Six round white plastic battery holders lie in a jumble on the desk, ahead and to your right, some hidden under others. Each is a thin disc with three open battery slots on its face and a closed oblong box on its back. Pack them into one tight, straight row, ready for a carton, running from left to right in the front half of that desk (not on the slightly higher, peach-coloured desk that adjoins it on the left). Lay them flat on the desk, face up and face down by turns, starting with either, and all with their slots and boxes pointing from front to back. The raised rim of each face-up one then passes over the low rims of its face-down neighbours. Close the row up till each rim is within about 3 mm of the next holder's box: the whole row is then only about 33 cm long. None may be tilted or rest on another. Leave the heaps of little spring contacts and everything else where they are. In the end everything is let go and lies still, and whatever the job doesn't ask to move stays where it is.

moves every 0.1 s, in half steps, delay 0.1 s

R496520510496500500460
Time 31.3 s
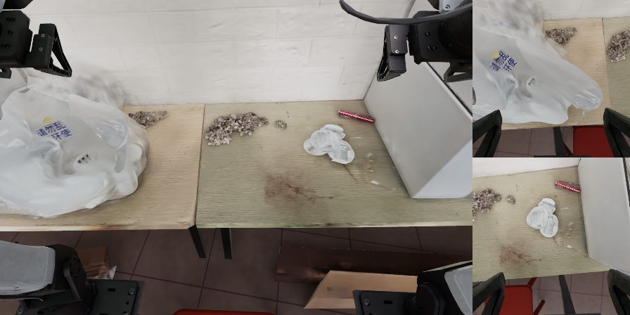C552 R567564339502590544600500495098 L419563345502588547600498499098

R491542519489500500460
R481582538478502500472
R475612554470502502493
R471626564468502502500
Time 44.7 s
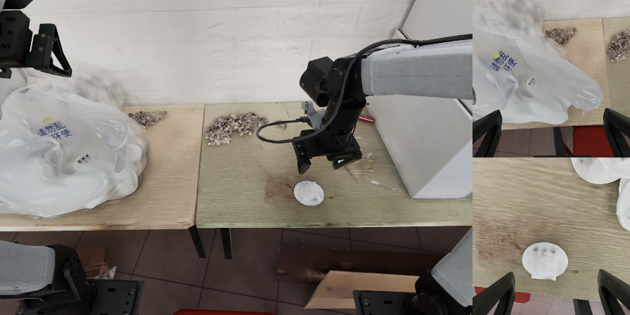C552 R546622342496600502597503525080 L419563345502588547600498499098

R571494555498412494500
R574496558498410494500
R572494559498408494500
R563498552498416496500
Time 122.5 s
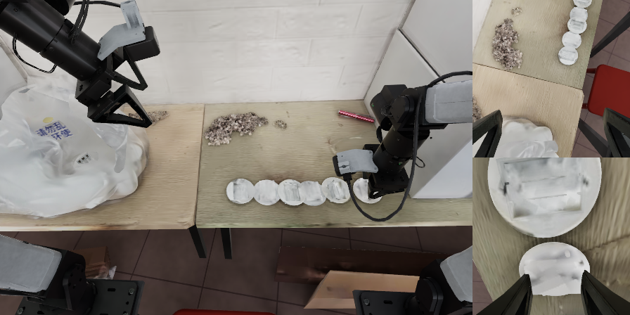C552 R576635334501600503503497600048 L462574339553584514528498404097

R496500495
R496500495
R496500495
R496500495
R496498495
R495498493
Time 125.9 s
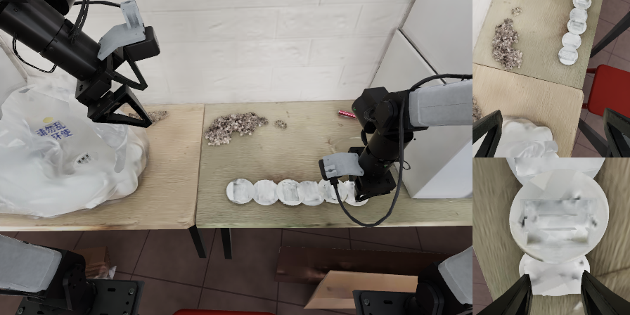C552 R568636332499600502498498600048 L462574339553584514528498404097

R480496509
R482496510
R482496510
R484496509
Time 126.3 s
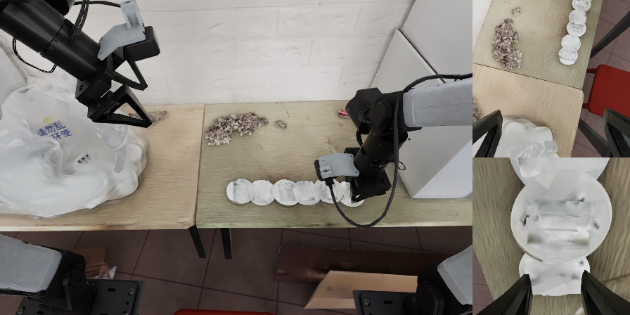C552 R565636332499600501498499600048 L462574339553584514528498404097

R487496510
R491496510
R491494510
R492496508
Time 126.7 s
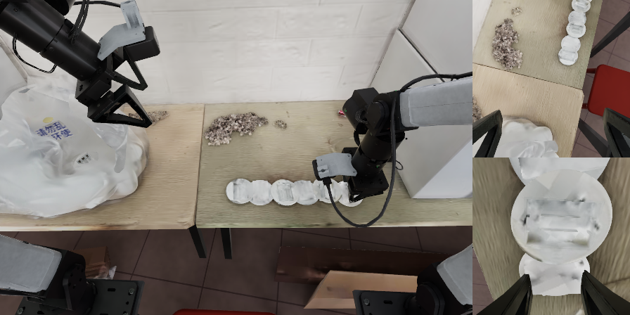C552 R564636332499600501499499600048 L462574339553584514528498404097

R493496505
R495496504
R495498504
R495498504
R495496504
R495496504
R495498504
R495498504
R495498504
R496496506
R495496504
R495498504
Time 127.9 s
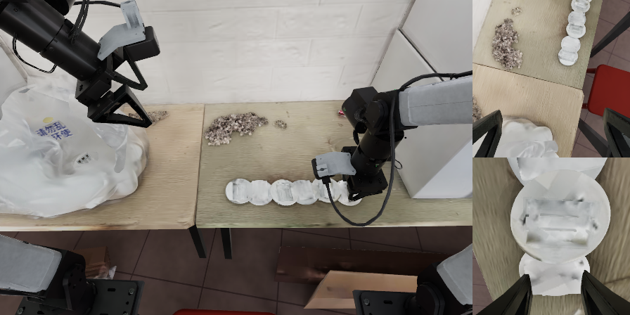C552 R564636333499600501499499600048 L462574339553584514528498404097

R495498504
R497498503
R497498503
R497498503
R497498503
R497498503
R497498503
hold
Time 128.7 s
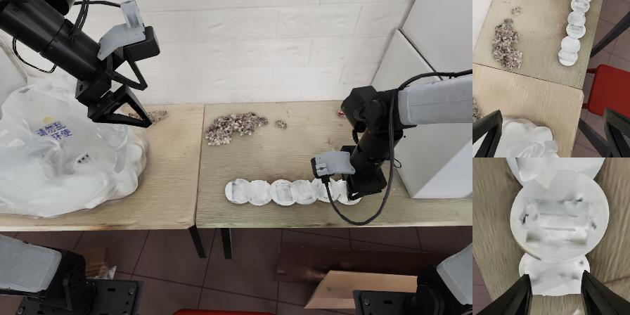C552 R564635333499600502499498600048 L462574339553584514528498404097

hold
hold
hold
R500500500500500500518
R500500500500500500518
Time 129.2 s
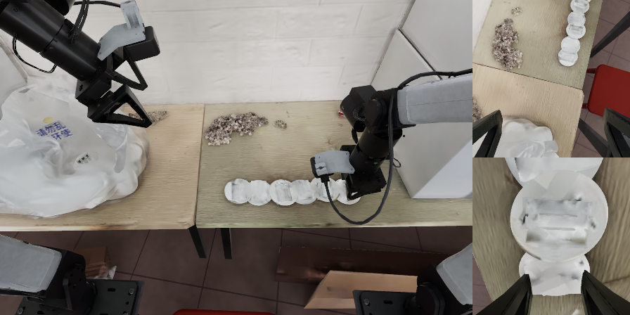C552 R564635333499600501499499600050 L462574339553584514528498404097

R500500500500500500513
hold
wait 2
R502488499
R502474499
